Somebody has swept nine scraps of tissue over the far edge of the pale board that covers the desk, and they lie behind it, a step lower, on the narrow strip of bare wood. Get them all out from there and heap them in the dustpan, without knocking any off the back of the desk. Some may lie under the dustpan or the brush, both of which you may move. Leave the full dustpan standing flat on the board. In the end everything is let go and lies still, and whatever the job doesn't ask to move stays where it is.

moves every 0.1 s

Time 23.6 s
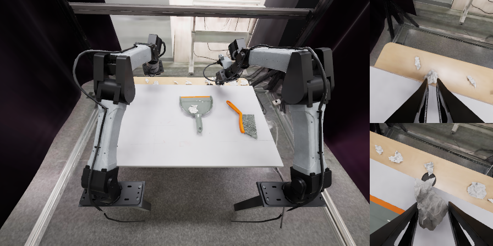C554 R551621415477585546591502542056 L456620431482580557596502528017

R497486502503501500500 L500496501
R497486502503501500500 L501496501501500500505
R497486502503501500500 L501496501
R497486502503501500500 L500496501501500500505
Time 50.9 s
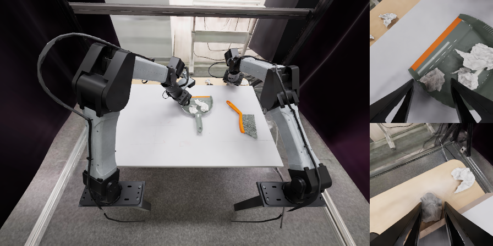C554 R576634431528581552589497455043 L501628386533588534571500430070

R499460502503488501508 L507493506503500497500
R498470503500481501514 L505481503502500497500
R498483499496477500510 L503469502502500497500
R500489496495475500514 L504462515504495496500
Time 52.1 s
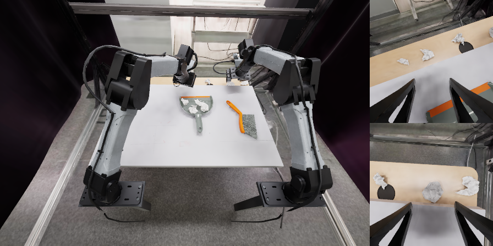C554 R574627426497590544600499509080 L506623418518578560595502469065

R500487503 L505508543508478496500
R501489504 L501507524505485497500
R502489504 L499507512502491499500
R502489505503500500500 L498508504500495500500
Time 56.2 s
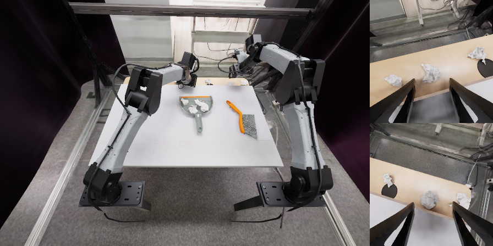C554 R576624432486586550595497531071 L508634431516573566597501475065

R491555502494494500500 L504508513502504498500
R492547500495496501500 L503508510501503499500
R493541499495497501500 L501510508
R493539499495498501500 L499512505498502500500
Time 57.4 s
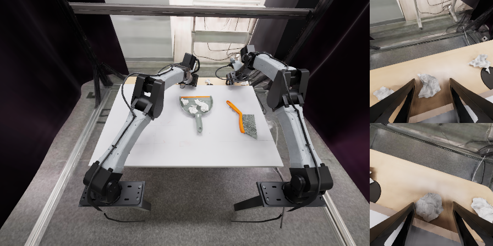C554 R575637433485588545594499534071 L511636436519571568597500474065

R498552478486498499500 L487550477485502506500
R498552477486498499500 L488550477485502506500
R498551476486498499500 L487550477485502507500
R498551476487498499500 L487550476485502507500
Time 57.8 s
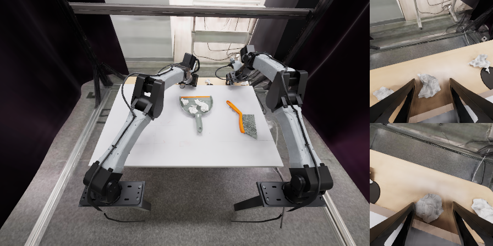C554 R575637433485588545594499534071 L511636436519571568597500474065

R499551476487498499500 L487550476485502507500
R499551476486498499500 L487550476485502507500
R499549474485498498500 L487550476485502507500
R499548473485498498500 L487550476485502507500
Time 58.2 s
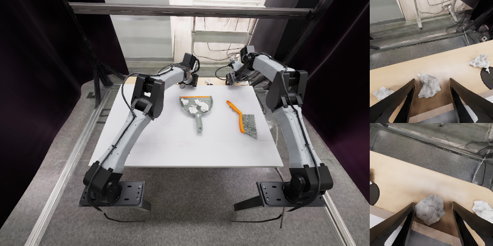C554 R575637434485588545594499534071 L511636436519571568597500474065

R500549474485498498500 L487550476485502507500
R500550474486498498500 L487550476485502507500
R500550475486498498500 L487550476485502507500
R499550475486498498500 L487550476485502507500
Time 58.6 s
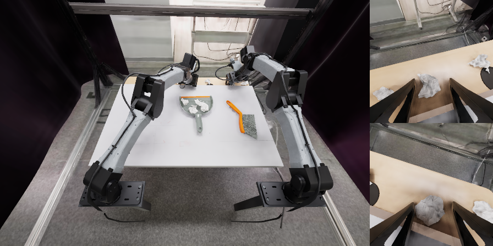C554 R575637434484588546594499534071 L511636436519571568597500474065

R500549474485498498500 L487550476485502507500
R500549474485499498500 L487550476485502507500
R500549474485499498500 L487550476485502507500
R499549475486498498500 L487550476485502507500
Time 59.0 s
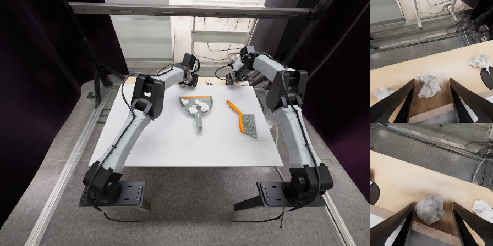C554 R575637434485588545594499534071 L511636436519571568597500474065

R500549475486499498500 L487550476485502507500
R500549475486499498500 L487550476485502507500
R500550474486499498500 L487550476485502507500
R500550474485499498500 L487550476485502507500
R500550473485499498500 L487550476485502507500
R500548473485498498500 L487550476485502507500
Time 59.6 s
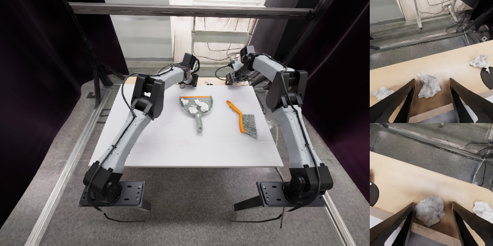C554 R575637434484587546594499534071 L511636436519571568597500474065

R500548473485498498500 L487550476485502507500
R500548473485498498500 L487550476485502507500
R500537480489499499500 L489539482488502505500
R500526487493500499500 L491529488492501504500
R499516494497501500500 L492519494495500502493
R499505500500502500500 L493510499498500501493
R499507502501505501500 L490512498497500501494
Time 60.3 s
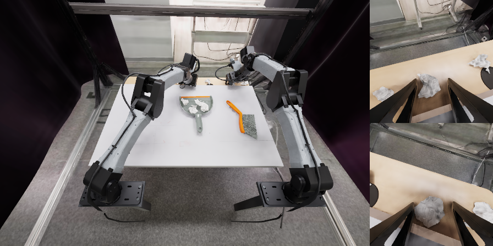C554 R575638435484587547594499533071 L510636436519571568597499474058

R499510506502508501500 L488514497497500502500
R501511507502509501495 L487523493494500503495
R502510507502509501495 L487532487490500505500
R504512504501508500491 L487531486490501505479
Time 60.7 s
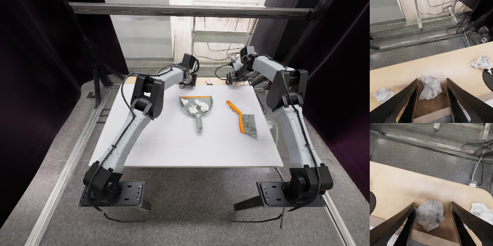C554 R576637437487585550596500526066 L510636436519570569597499475049

R506513501499507500493 L488530486490501505481
R508514498498506500489 L488530486490501505490
R510513497497505500492 L488530487491501505500
R509514496497504499489 L488530487491501505500
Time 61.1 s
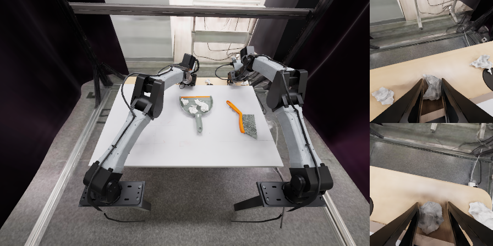C554 R577638437488585551597500523052 L510637436519571568597499475035

R512514496497504499493 L488530487491501505500
R514514495496505499489 L488530487491501505500
R514514494496505499493 L488530487491501505500
R511514494496504499500 L488529487491501505500
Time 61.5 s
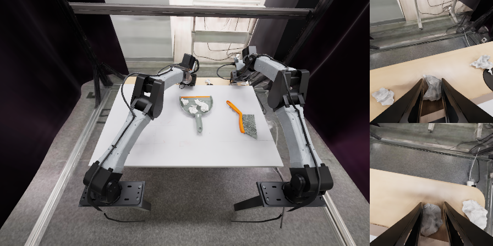C554 R580637438490585552598500520041 L510637436519570569597499475035

R507514494496503499500 L489528487491501505500
R504514493496502499500 L490527486491501505500
R503514493496502499500 L490527486491500505500
R503514493496502499500 L490527486491500505500
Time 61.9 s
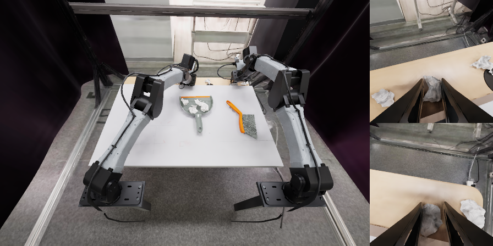C554 R581637438490585552598500519041 L510637437520570569597498474035

R504514493496502499500 L490527485490500505500
R503515493496502499500 L490527485490500505500
R503514493496502499500 L490527485491500505500
R503514493496502499500 L490527485490500505500
R503514493496502499500 L490527485490500505500
R503514493496502499500 L490527485490500506500
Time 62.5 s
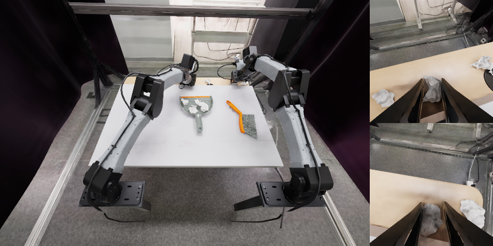C554 R581637438490585552598500519041 L510637437520570569597498474035

R503514493496502499500 L490527485490500506500
R503514493496501499500 L490527485490500506500
R503514494496501499500 L490527485490500506500
R503513494496501499500 L490527485490500506500
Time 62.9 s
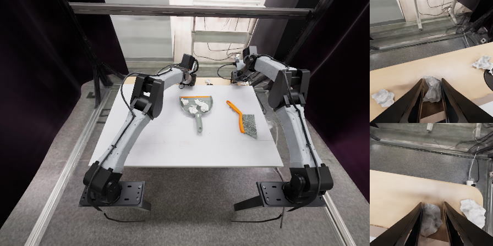C554 R581638438490585552598500518041 L510637437520570569597498474035

R503513494496501499500 L490527485490500506500
R503513494496501499500 L490527485490500506500
R503513494496501499500 L490527485490500506500
R503513494496500499500 L490527485490500506500
R503513494496500499500 L490527485490500506500
R503513494496500499500 L490527485490500506500
R503513494496500499500 L490527485490500506500
R503513494496500499500 L490527485490500506500
R503513494496500499500 L490527485490500506500
R503513494496500499500 L490527485490500506500
R500511494497500499511 L492521490494499504500
R497510495497500499511 L494515495497498503500
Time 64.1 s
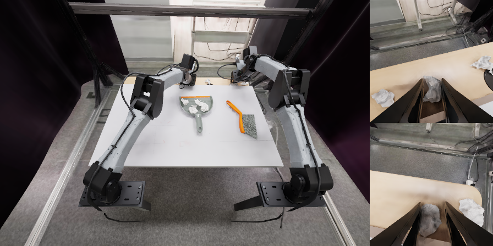C554 R582638438491585552599499517048 L510637437520569569597498474035

R493509494497500499518 L490514496497496503515
R488508493497499500512 L487512497497494503515
R487509491496499500511 L484513495495493503521
R485510489495498501505 L484512493494493503513
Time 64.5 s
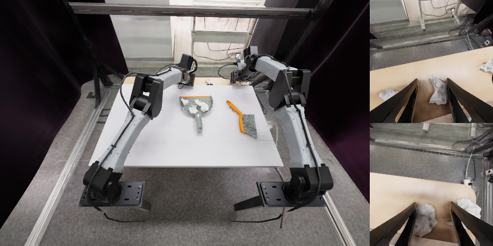C554 R583638438494585552599498515065 L506637438516569571598499479058

R484511486493498501500 L483512493494492503519
R485512485492497501500 L482511492494492503513
R487512483491498500500 L481510492493493503509
R489513482491498500500 L481510492492495504500
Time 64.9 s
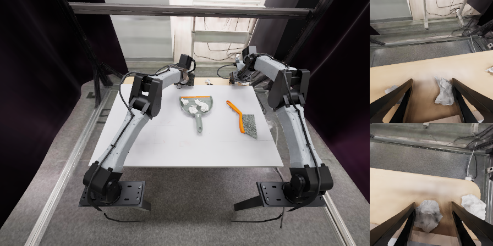C554 R582638435494587548599498515066 L504638438513570570599497485074

R490515484491498500500 L478509492492496504500
R490515486492498500500 L474509493492497505500
R490520484491497500500 L473510494492497504500
R490526485492497500500 L470510494491497504500
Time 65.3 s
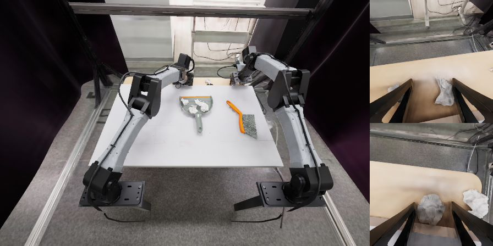C554 R582638433495590544599498515066 L501638439512571569599498485075

R490533484491497500500 L468510494490497504500
R491540481489497500500 L466510493490496504500
R491540481489497500500 L468510494491497503500
R491539481489497500500 L471510493491497503500
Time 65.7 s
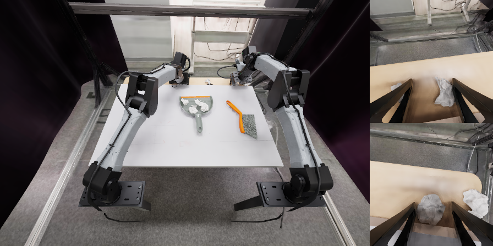C554 R582638433495590544599498515066 L495638439510574567599499487075

R491540481489497500500 L477510492492498503500
R491539481489497500500 L480509492492497502500
R491539481490497500500 L483509492493497502500
R491540481490497500500 L484509492493497502500
